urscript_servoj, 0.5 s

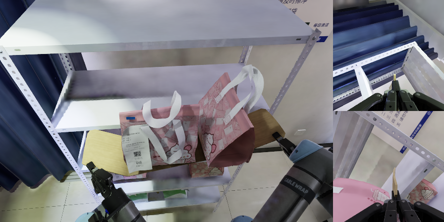R joints -135 -53 -100 -212 -155 232, 219 -395 463, 94 34 -4, 16 -52 -84, 3. L joints -46 -3 -111 -226 -90 108, 108 249 437, 68 65 35, -2 -45 89, 2. Camera -213 -3 1062, 67 0 -74, 1 -100 0
servoj([-2.3513, -0.9232, -1.7497, -3.6961, -2.6995, 4.0496]) # right
rq_move(246) # right
servoj([-0.8016, -0.0551, -1.9324, -3.9412, -1.5635, 1.8824]) # left
rq_move(248) # left

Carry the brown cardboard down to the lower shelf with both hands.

servoj([-2.4373, -0.9014, -1.8639, -3.6364, -2.7869, 4.0285]) # right
rq_move(255) # right
servoj([-0.8530, 0.0299, -1.9965, -3.9622, -1.6157, 1.9152]) # left
rq_move(255) # left
